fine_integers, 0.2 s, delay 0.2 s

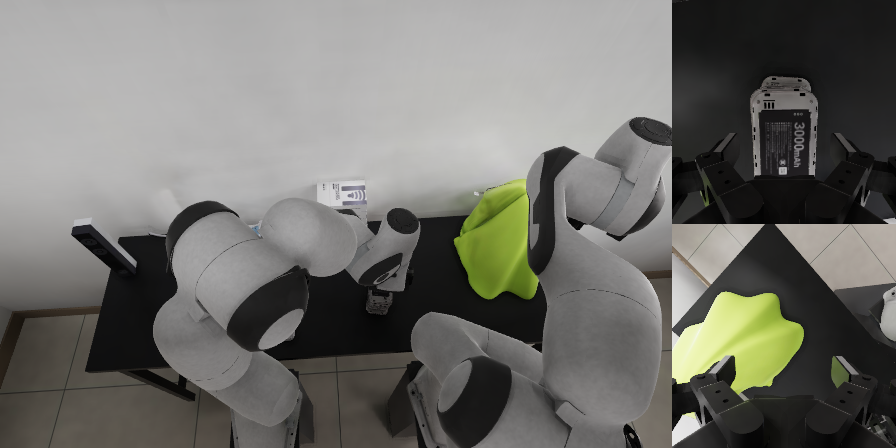R 241 -461 351, 2 -2 -100, -72 70 -3, 85. L 259 -95 94, 0 6 -100, 16 99 6, 80. Camera -169 33 1129, 52 -1 -85, -6 -100 -2
24097,-46122,35087,-12192,28839,-420,8496,25869,-9515,9444,-2440,-31215,-898,8005

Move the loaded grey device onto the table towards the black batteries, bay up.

24084,-46126,35095,-12176,28840,-413,8496,26687,-9440,8162,-2509,-31307,-138,7972
